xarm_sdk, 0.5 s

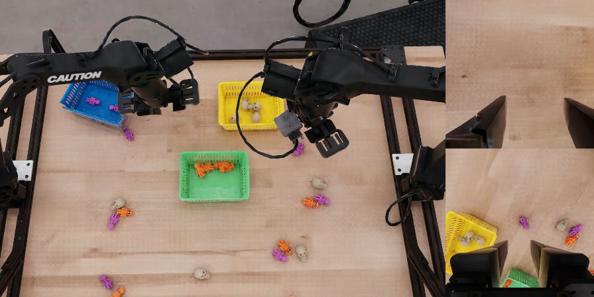R 110 -203 138, 7 -1 -100, -89 -45 -6, 29. L 188 103 69, 9 -17 -98, 5 -98 18, 38. Camera -271 -28 1006, 36 0 -93, -2 -100 -1
right.set_servo_cartesian([109.7, -203.0, 137.6, -176.5, -2.6, -63.1])
right.set_gripper_position(312)
left.set_servo_cartesian([187.7, 102.6, 69.3, 169.7, -4.5, 3.5])
left.set_gripper_position(400)

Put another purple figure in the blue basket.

right.set_servo_cartesian([109.7, -202.9, 137.7, -176.5, -2.6, -63.2])
right.set_gripper_position(324)
left.set_servo_cartesian([158.1, 192.6, 57.1, 178.3, 0.5, 30.7])
left.set_gripper_position(405)
